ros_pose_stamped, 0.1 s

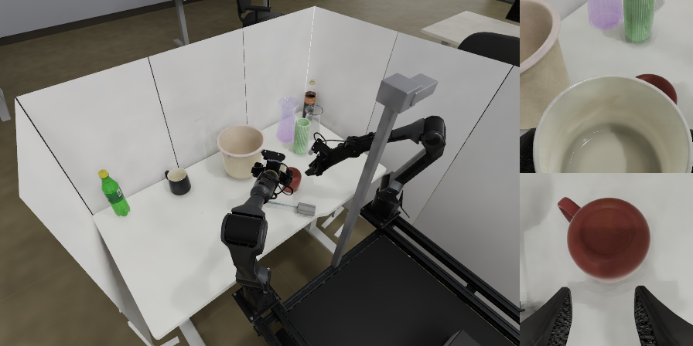R 257 -145 148, 53 35 -78, 49 -87 -5, 40. L 272 31 230, 58 -58 -57, -75 -65 -9, 87. Camera -351 527 1049, 57 -39 -72, -57 -82 0
right_pose: {position: {x: 0.2569, y: -0.1449, z: 0.1481}, orientation: {x: -0.914, y: -0.232, z: -0.315, w: 0.109}}
right_gripper: {position: 0.0400}
left_pose: {position: {x: 0.2718, y: 0.0306, z: 0.2304}, orientation: {x: 0.798, y: -0.387, z: 0.436, w: 0.153}}
left_gripper: {position: 0.0868}

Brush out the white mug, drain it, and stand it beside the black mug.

right_pose: {position: {x: 0.2633, y: -0.1190, z: 0.1423}, orientation: {x: -0.927, y: -0.258, z: -0.257, w: 0.091}}
right_gripper: {position: 0.0396}
left_pose: {position: {x: 0.2518, y: 0.0474, z: 0.2348}, orientation: {x: 0.786, y: -0.383, z: 0.455, w: 0.170}}
left_gripper: {position: 0.0460}
